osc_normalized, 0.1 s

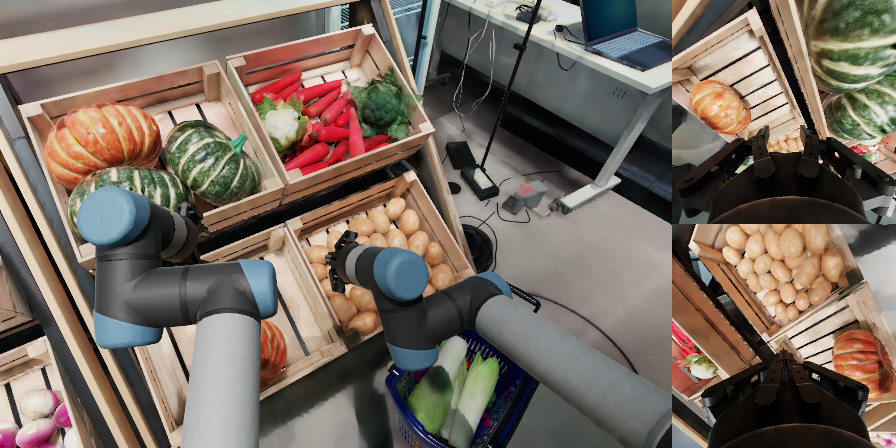R 474 195 776, 60 43 -67, -78 16 -60, 1. L 410 436 865, 54 -2 -84, 84 9 54, 49. Camera -70 142 1459, 69 6 -73, 8 -100 0

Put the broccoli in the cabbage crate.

[0.068, -0.025, 0.096, 0.002, 0.011, -0.035, 1.00, 0.085, -0.037, 0.114, 0.023, -0.036, -0.030, -0.15]
